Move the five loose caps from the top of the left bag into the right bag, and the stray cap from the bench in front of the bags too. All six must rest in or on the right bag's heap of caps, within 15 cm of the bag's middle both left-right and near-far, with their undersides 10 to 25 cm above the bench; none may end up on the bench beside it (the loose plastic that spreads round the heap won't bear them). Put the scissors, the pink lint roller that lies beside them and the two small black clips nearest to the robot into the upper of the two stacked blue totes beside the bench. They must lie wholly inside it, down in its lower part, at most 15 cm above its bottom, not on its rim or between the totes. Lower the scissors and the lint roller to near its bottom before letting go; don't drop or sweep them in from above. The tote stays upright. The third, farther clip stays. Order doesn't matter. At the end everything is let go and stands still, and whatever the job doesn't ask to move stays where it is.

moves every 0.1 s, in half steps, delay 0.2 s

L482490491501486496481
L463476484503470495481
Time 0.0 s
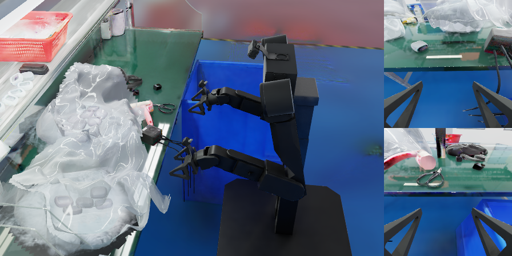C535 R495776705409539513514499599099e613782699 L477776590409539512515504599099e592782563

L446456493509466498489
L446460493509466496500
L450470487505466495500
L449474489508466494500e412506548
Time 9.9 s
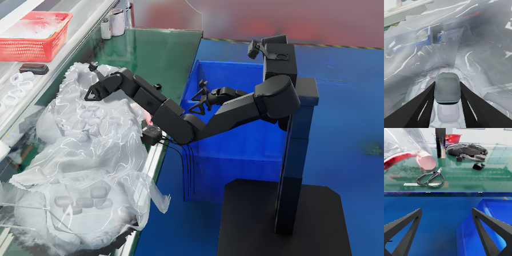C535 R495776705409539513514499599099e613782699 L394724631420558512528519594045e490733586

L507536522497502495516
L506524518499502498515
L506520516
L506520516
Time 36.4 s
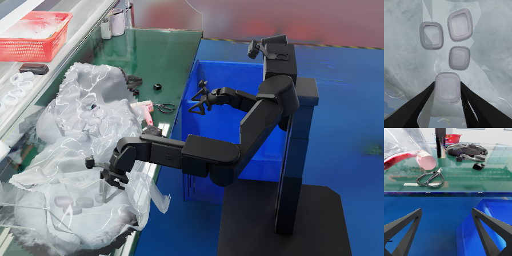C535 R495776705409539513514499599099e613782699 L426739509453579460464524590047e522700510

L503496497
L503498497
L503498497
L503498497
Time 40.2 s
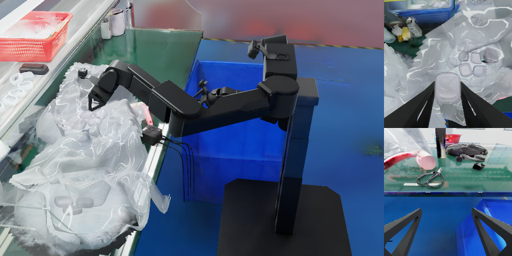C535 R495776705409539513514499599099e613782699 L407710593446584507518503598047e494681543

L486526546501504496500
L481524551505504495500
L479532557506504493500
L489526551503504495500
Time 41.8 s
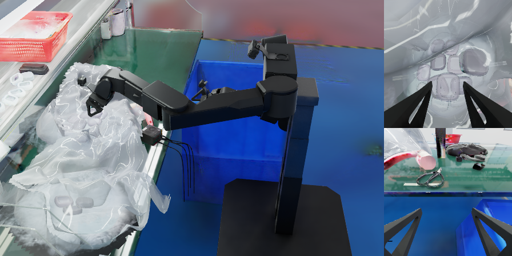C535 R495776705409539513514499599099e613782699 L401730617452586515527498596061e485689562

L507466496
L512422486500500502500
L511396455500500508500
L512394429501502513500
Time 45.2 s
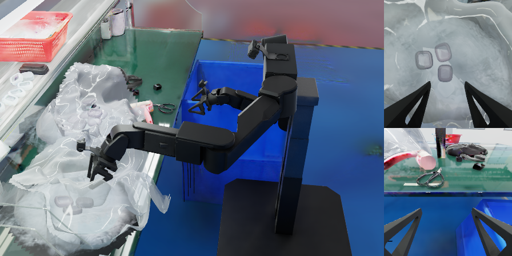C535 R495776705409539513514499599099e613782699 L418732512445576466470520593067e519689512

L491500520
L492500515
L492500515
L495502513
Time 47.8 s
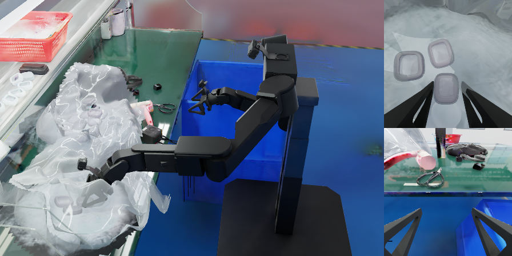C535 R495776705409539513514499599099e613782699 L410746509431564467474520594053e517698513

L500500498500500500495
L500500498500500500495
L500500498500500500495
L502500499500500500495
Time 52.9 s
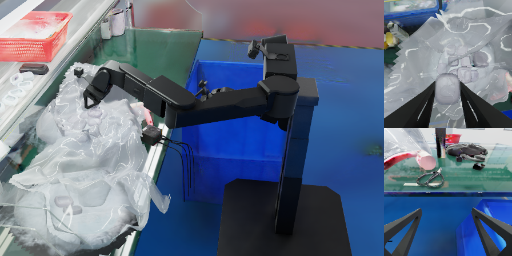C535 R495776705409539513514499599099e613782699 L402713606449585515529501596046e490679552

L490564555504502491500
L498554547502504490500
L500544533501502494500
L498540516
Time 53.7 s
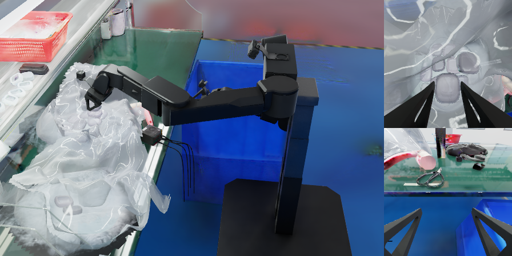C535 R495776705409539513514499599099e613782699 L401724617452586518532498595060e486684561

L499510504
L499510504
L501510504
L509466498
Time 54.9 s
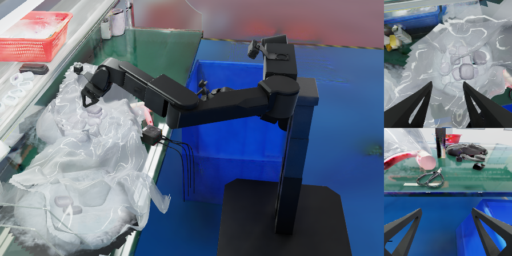C535 R495776705409539513514499599099e613782699 L404706596447583517532501595063e494676545

L507452448499498510500
L505482479
L505494497
L504494499
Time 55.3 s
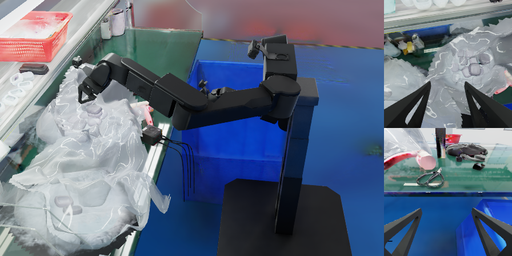C535 R495776705409539513514499599099e613782699 L404695585441579517531502595066e499672538

L503496497
L502496499
L503496497
L501496496
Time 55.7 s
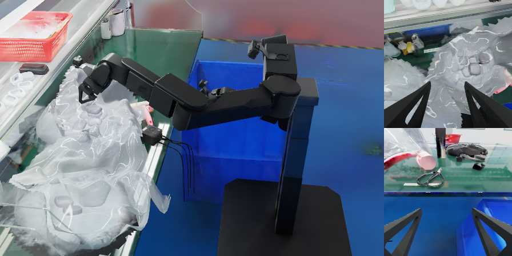C535 R495776705409539513514499599099e613782699 L404695586441579517531502595066e499672538

L501498496
hold
hold
hold
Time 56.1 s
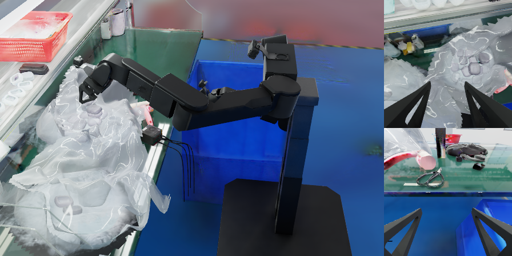C535 R495776705409539513514499599099e613782699 L405695586441579517532503595066e500673536

L496510476504496501500e505508489
L485538414512486503500e521526460
L479576323521470505500e545550421
L490616238528452505500e571570392
L498584304516464500500e551546428
L518572290515460506500e565538430
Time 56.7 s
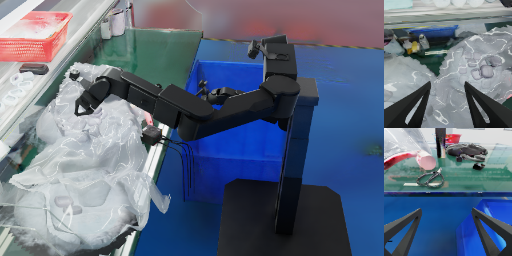C535 R495776705409539513514499599099e613782699 L402703567435573518522496597066e505677529

L532560275515458520500e580536428
L574590224511448515500e604542417
L567566284506458501500e576524443
L555524347503470505500e556510465
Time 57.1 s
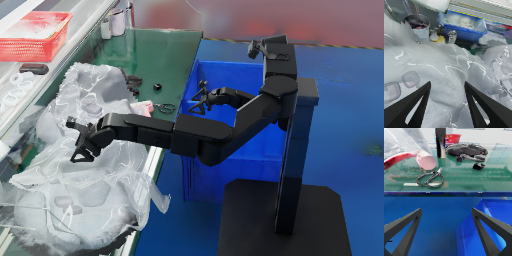C535 R495776705409539513514499599099e613782699 L406719524425566507497486599066e518685514

L518498437503486513500e526506486
L514506470503494505500e515506491
L511508480
L499496496
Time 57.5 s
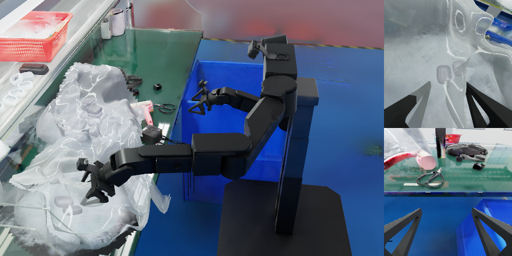C535 R495776705409539513514499599099e613782699 L416726492423563491476484596066e530688505

L495496503
L495496503
L495496503
L497498503
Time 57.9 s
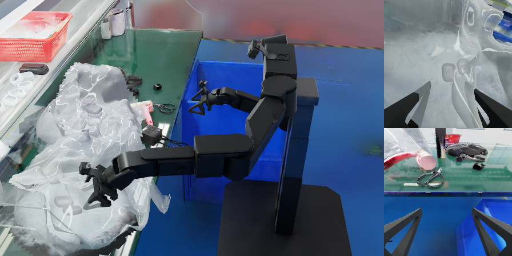C535 R495776705409539513514499599099e613782699 L417726491423563491476484596066e531689504

hold
hold
hold
hold
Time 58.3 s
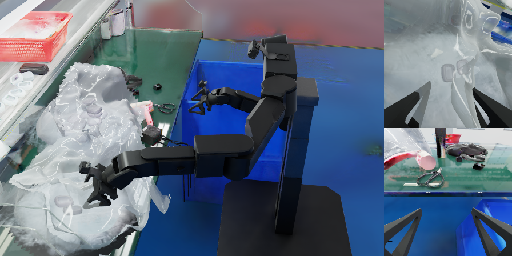C535 R495776705409539513514499599099e613782699 L417726491422562491476483596066e531689504

hold
L499504496512498509500
L500510494523498516500
L506516483522496518500
L510512476522494518500
L514510469522494518500
L510508469522494518500
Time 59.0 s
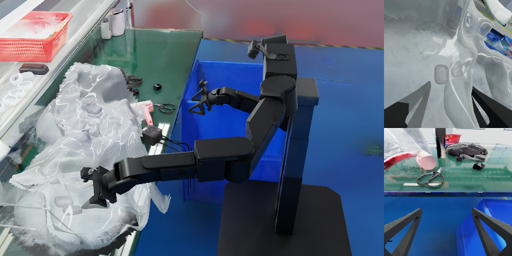C535 R495776705409539513514499599099e613782699 L415728494416554502479465591066e532691504

L506514475523494516500
L506512477522494518500
L495520480519494515500
L483528485517494513500
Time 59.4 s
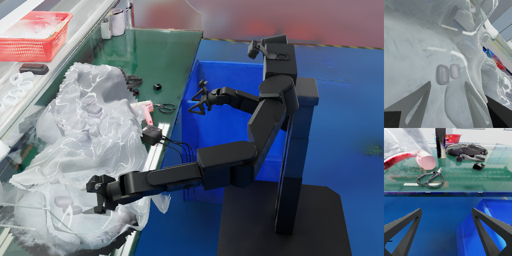C535 R495776705409539513514499599099e613782699 L415730492408539510485444581066e533695503

L460532494510494509500
L441544522e439550536
L445546529e443548537
L500500500500500500500
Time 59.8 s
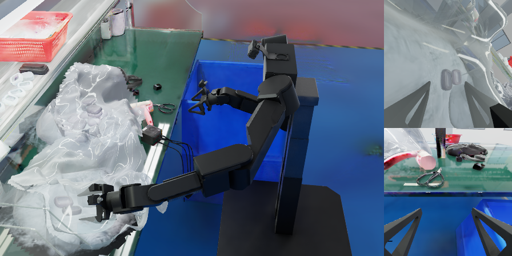C535 R495776705409539513514499599099e613782699 L414731488405531509487436576066e531698504

L500500500500500500500
L523500508485512494500
L500494492
L497498505
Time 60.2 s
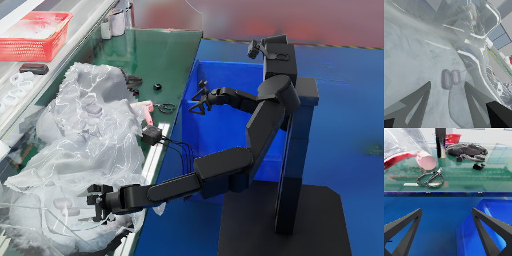C535 R495776705409539513514499599099e613782699 L413731487406532509487439578066e531701504

L497498505e493488502
L495496513485504492509
L497492514469508484509e500486500
L498486518469510484506e502488499
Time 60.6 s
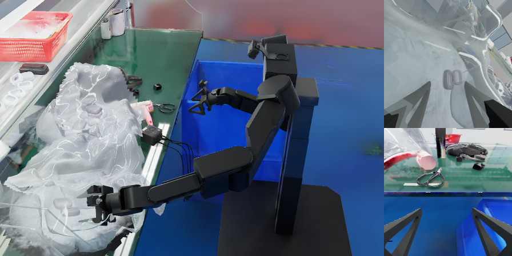C535 R495776705409539513514499599099e613782699 L413732486406534508486443581069e531699504

L498484522472510487500
L495482528469512486500
L495482530469514486500
L497488526469512484500
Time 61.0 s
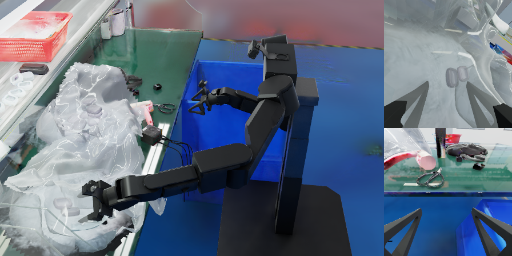C535 R495776705409539513514499599099e613782699 L414731487412546503484463591074e531697504

L497490528469512484500
L494488533469514484500
L491490535469514484500
L492490533469512484500
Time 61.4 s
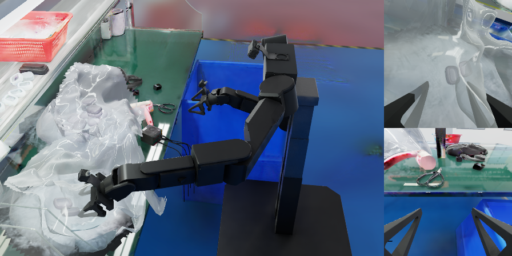C535 R495776705409539513514499599099e613782699 L414729489419559496487490599074e529693505

L494490532469512484500
L494488532469514484500
L494490532468514481500
L494490532469514484500
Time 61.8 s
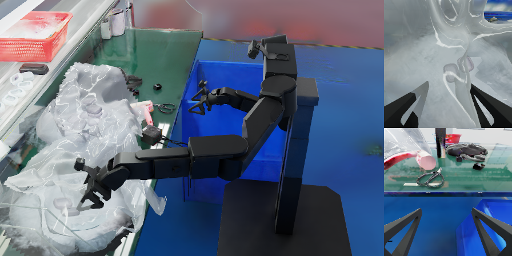C535 R495776705409539513514499599099e613782699 L414728491426566487492510599074e527690507

L492490533471514484500
L496494526480510489500
L494492525482510491500
L498494522472510487500
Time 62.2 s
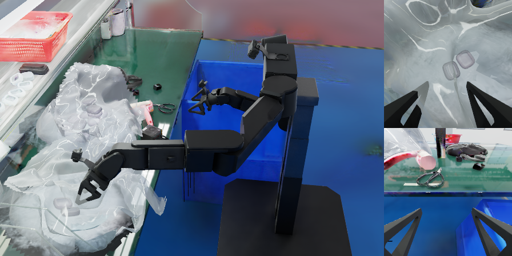C535 R495776705409539513514499599099e613782699 L413726495433571477501532595074e524688509

L496492524480510489500
L491494527493508496500
L494496515
L500500506
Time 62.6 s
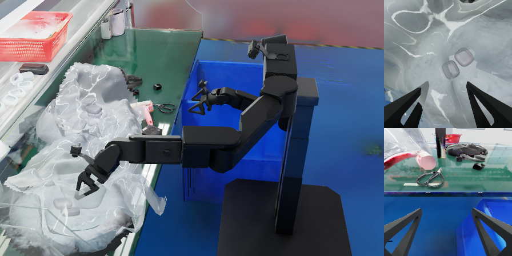C535 R495776705409539513514499599099e613782699 L414726496437572471507542590074e522686510

L500500506
L500500506
L499498504
hold
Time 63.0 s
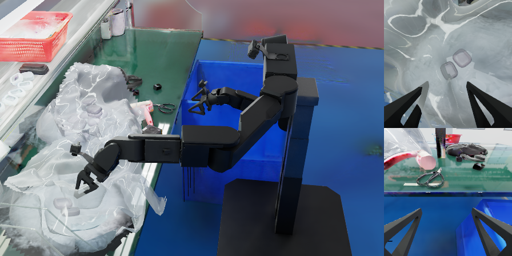C535 R495776705409539513514499599099e613782699 L413726498437572471508543590074e522686510

hold
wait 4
L486526498499494498500
L472552497499488496500
L474550504499490496500
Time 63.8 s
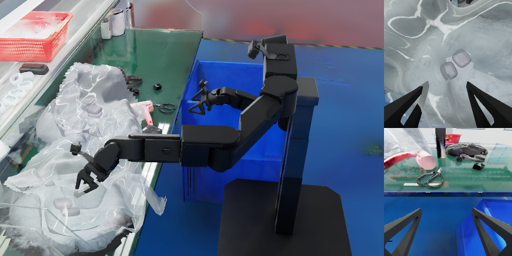C535 R495776705409539513514499599099e613782699 L413726498437572471508543590074e521686511

L483560487500494494500
L481558468
L488558451500492498500
L493552463499492496500
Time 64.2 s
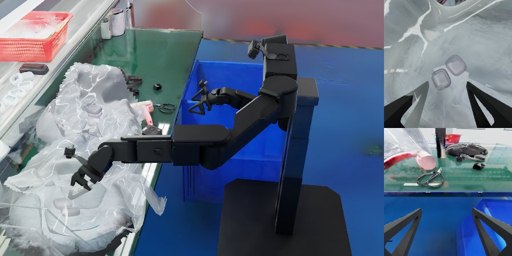C535 R495776705409539513514499599099e613782699 L407732500438572469507544590075e514688516

L496528483501496496495
L498514491500498498495
L504510493500498500495
L504510491500498498495
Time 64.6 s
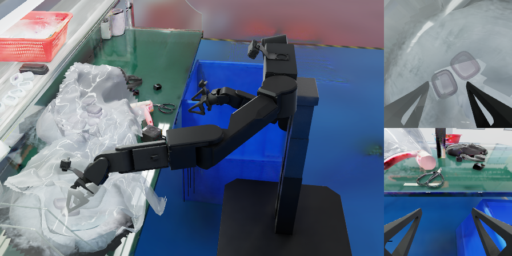C535 R495776705409539513514499599099e613782699 L405739495439572468505544590070e511690519

L504512493500498498495
L504510491500498498495
L503510495500498498495
L503506495500498500495
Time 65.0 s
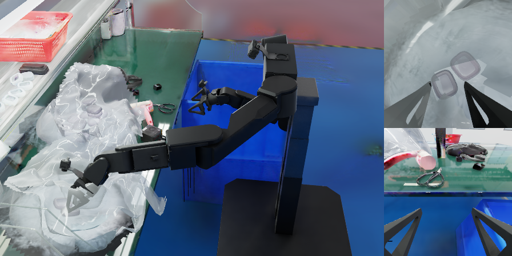C535 R495776705409539513514499599099e613782699 L405739495439573468505544590065e510690519

L502504499500500500495
L502504500500500500495
L500502502500500500495
L500502502500500500495
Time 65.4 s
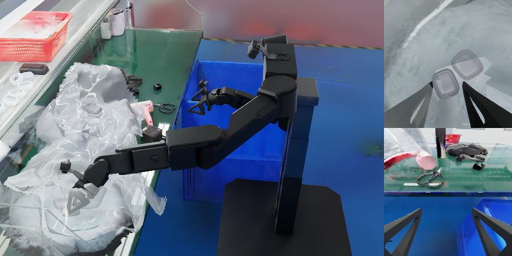C535 R495776705409539513514499599099e613782699 L405740494440573467504544590057e510690519

L500500500500500500495
L500500500500500500495
L500500500500500500495
L500500500500500500495
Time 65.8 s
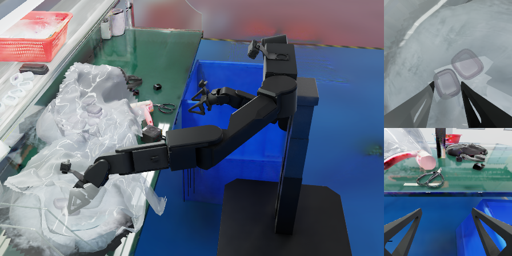C535 R495776705409539513514499599099e613782699 L405740494440573467504544589052e510690519

L499454512500500500507
L499410527
L492402533501504504500
L490420522500504506500
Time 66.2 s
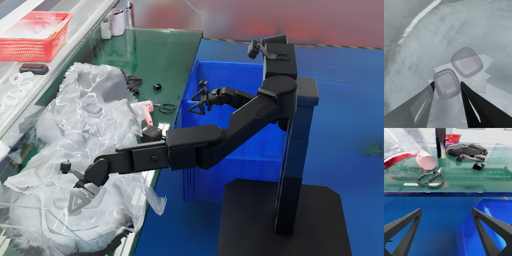C535 R495776705409539513514499599099e613782699 L406736496443575466505544590051e511689519

L500464502
L500484498
L500488498
L500488500
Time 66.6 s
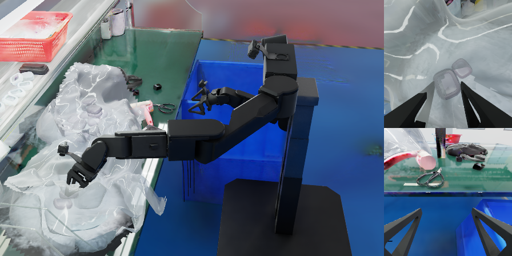C535 R495776705409539513514499599099e613782699 L405727499441574467505544590051e511685519

L500488498
L500488500
L500490498
L500492498
L500494498
L499496498
